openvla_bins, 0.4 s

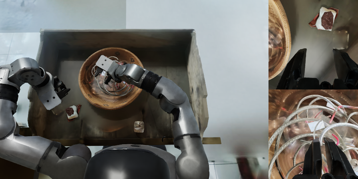R -109 -71 662, -50 -9 86, 49 -85 20, 7. L -273 19 559, 7 43 90, -86 49 -17, 38. Camera 665, 0 -32 -95

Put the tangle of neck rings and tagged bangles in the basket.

128 128 131 128 128 128 0 128 128 128 128 128 128 121
